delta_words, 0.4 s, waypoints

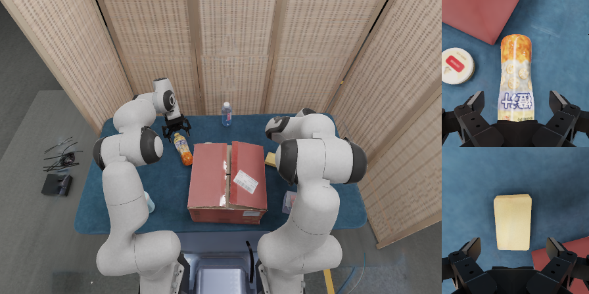R 279 1109 698, -18 98 6, -39 -1 -92, 85. L -242 1108 794, 17 91 -37, -91 0 -41, 85. Camera 1211, -2 83 55, 100 2 0

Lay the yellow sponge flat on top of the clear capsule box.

R left 9 down 81 away 5 tipright 1 open 1 L right 13 down 74 near 30 tipaway 0 open 1
